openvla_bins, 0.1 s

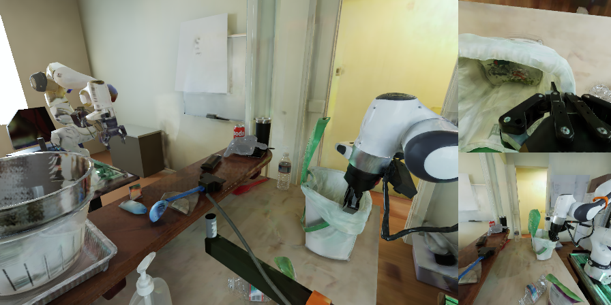R 332 178 658, -7 87 49, -46 41 -79, 5. Camera 580, 0 -94 -34

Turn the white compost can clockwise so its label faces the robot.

128 129 128 128 128 128 2
